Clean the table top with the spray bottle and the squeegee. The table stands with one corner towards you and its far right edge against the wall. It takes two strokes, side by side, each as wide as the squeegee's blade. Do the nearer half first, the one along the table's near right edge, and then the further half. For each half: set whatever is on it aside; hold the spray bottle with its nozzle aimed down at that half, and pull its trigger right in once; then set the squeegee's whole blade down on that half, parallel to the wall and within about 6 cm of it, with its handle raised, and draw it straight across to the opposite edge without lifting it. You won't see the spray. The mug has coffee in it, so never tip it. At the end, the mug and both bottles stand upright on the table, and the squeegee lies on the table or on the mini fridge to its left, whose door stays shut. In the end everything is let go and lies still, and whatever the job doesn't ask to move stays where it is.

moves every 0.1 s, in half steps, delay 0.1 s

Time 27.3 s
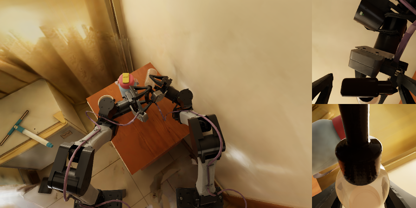C567 R495681359413482546534410528048 L498675338590496544513597481086

L496554514475492504500
L496554514475492504500
L496554514473492503500
L496554514473494503500
L497554512475494504500
L497554512475494504500
L497554512475494504500
L497554512475494504500
L497554512475494504500
L497550512475494504500
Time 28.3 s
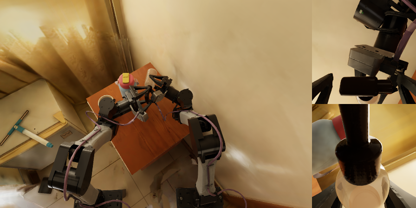C567 R495681359413482546534410528048 L498676338589497545513597480086

L498540508478496501500
L498528503486496501500
L499520502488498500500
L500518500490498501500
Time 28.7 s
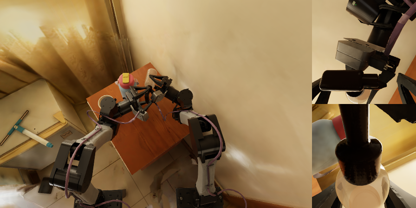C567 R495681359413482546534410528048 L498679340588500547513596475086

L501518498490500501500
L501518498490500501500
L501518498490500501500
L501518498490500501500
L501518498490500501500
L501516498492500502500
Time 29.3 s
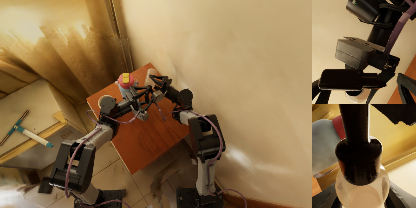C567 R495681359413482546534410528048 L498679340588500547513596474086

L501512498
L499508497
L499506497
hold
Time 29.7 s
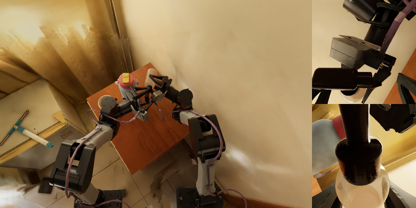C567 R495681359413482546534410528048 L498681340588502547513595471086

hold
L498492496500500500490
L497482494500500500490
L499484495500500500460
R500492500 L500484493500502500460
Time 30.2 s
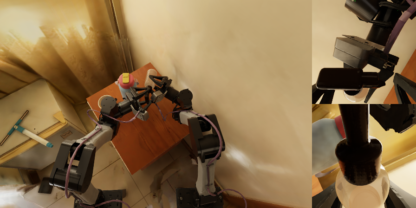C567 R494682359413482545533410529048 L497680340587502549514595472069

R502490501 L501494491497504501465
R505488503 L504506486495506501477
R505488503 L504504486495506501477
R505488503 L504504486495506501477
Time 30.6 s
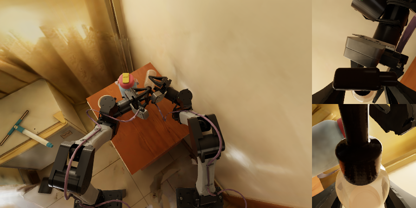C567 R494682359412483544533410530048 L497678341586501550514595474049

R505488503 L504506486495506501490
R505488503 L504506486495506501490
R505488503 L504504486495506501490
R503490502 L504504486495506501490
R503490502 L504504486495506501536
R503490502 L504506486495506501536
R503490502 L504504486496506502527
R501492498 L502496489
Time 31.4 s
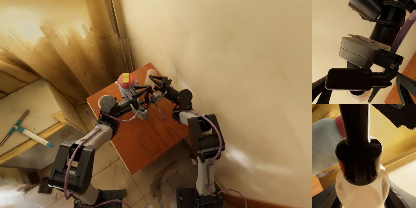C567 R494682359413482546533410529048 L497680341587503549514595471084

R499492497 L502490489
R499492497 L501488491
R499492497 L484486484
R499494497 L467484474505502499500
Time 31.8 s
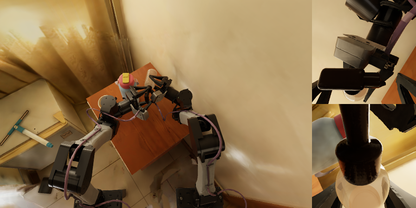C567 R495682359413482546534410529048 L497681340587504548513594468084

R499492497 L444484465504500498500
R499492497 L426480464504496498500
R510490487495504501490 L396490467495486493500
R521486475488510505490 L378498471486478487500
